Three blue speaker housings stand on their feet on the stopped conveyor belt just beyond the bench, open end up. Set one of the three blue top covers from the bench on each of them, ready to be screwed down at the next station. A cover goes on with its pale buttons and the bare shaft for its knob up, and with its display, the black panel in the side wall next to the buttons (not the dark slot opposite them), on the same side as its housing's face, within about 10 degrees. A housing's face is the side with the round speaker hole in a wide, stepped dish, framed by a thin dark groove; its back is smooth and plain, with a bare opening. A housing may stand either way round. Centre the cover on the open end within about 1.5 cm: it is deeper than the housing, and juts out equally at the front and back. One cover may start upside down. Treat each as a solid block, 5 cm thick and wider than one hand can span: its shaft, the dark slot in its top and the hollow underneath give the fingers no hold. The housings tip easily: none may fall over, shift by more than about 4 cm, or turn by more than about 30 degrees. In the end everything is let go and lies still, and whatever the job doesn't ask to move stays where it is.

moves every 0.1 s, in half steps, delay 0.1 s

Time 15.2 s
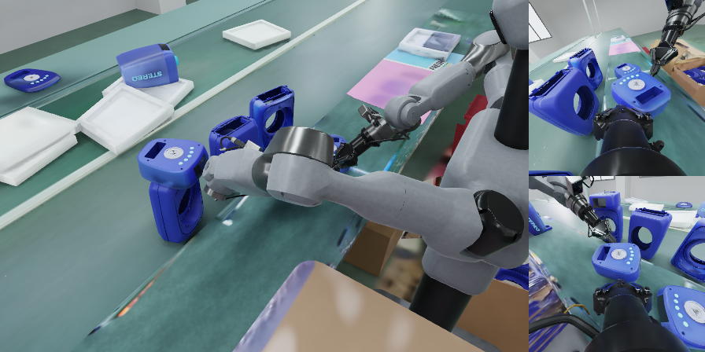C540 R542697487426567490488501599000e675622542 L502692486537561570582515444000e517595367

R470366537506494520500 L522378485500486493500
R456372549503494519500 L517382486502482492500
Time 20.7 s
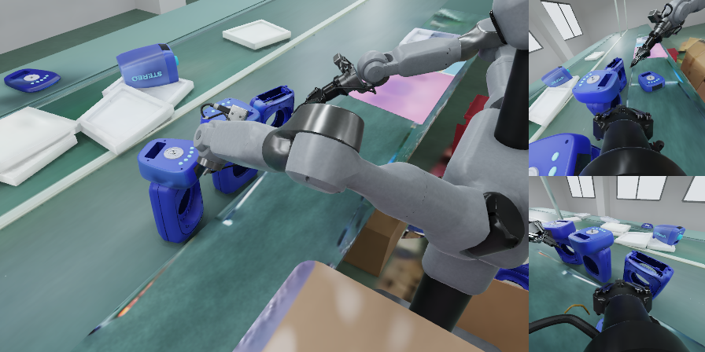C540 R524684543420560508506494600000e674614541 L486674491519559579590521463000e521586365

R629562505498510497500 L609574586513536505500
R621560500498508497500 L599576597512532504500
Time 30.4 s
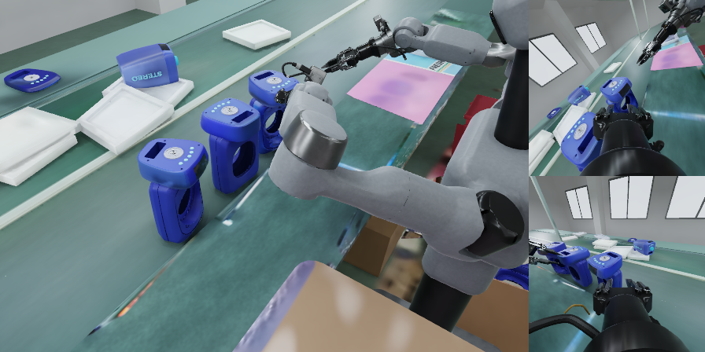C540 R550658580412546508508498600052e696627534 L516652522488547587590543489051e517593370

R506486491501500502535 L508500494500500500536
R499494498501500502520 L498500501500500500520
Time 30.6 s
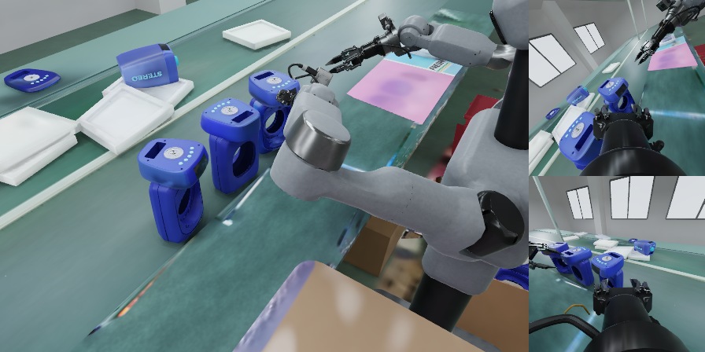C540 R550657579412546508508498600079e698628533 L517652521488547587590543489080e517593369

R499494498501500502508 L500500500500500500508
R500494500
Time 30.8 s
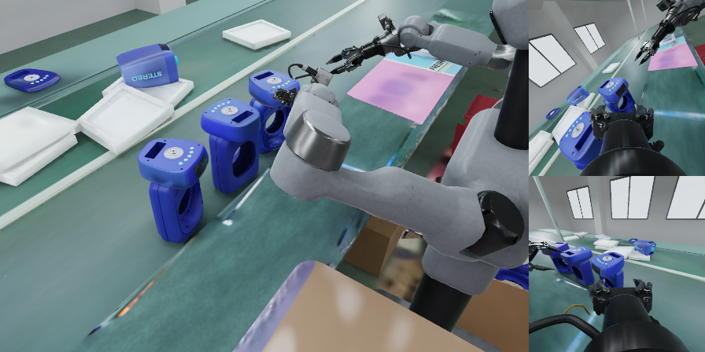C540 R550656579411546508508498600086e698628533 L517652521488548587590543489087e517593369

R500496500
R499496503
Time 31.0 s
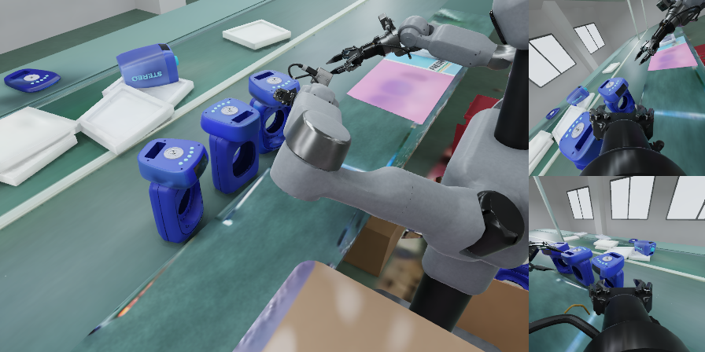C540 R550656579411545508508498600087e698628533 L517652521488547587590543489087e517593369

R500496500
R500498500
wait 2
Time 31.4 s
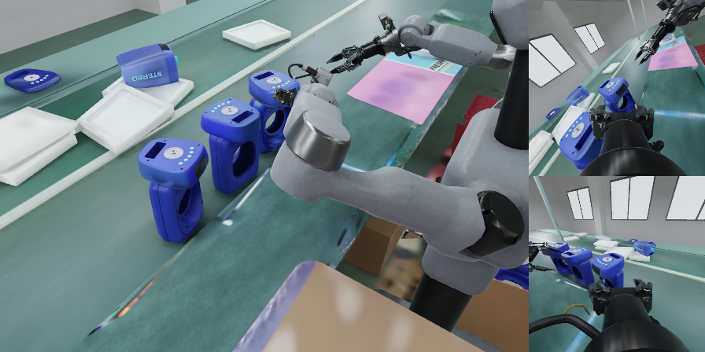C540 R550656579411545508508497600087e698628533 L517652521488547587590543489087e517593369

hold
hold
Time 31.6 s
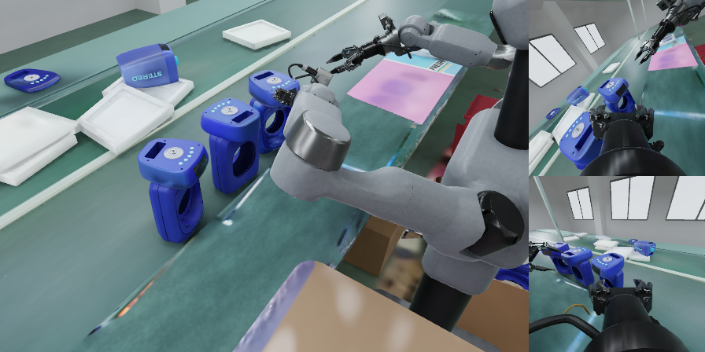C540 R550656579411545508508497600087e698628533 L517652521488547587590543489087e517593369

hold
hold
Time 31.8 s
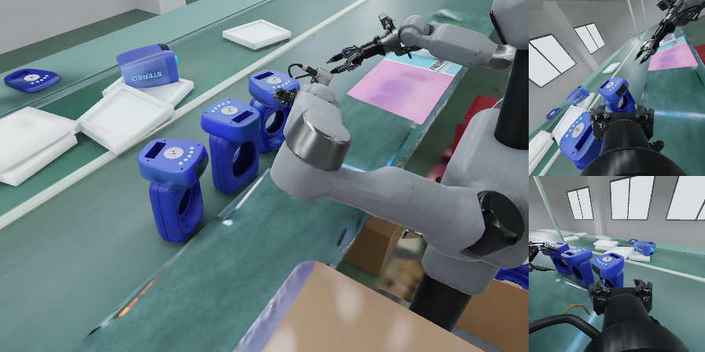C540 R550656579411545508508497600087e698628533 L517652521488547587590543489087e517593369

hold
hold
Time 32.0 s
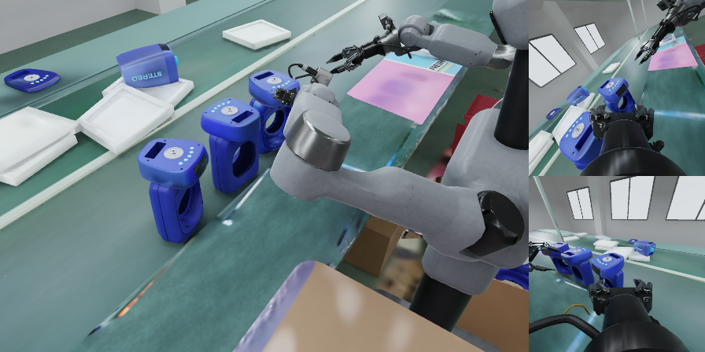C540 R550656579411545508508497600087e698628533 L517652521488547587590543489087e517593369

hold
hold
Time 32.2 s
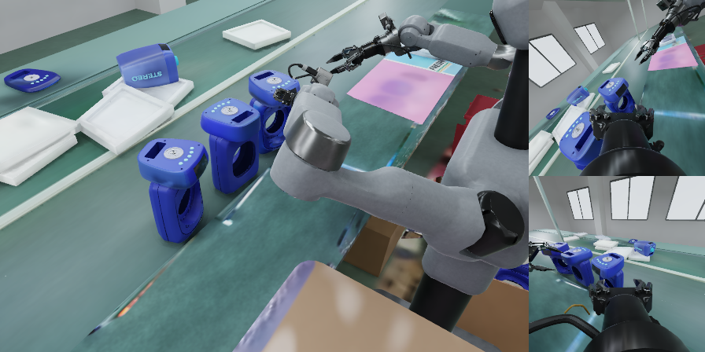C540 R550656579411545508508497600087e698628533 L517652521488547587590543489087e517593369

hold
hold
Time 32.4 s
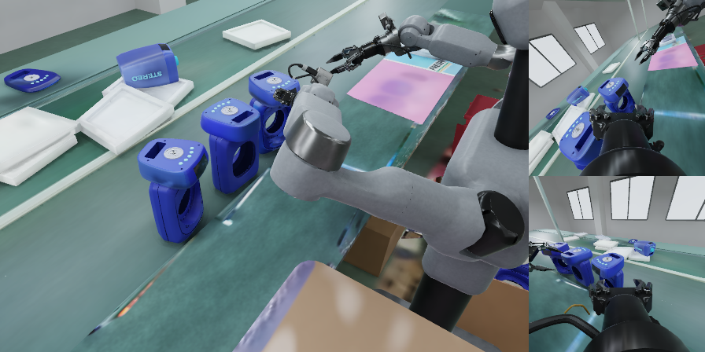C540 R550656579411545508508497600087e698628533 L517652521488547587590543489087e517593369

done
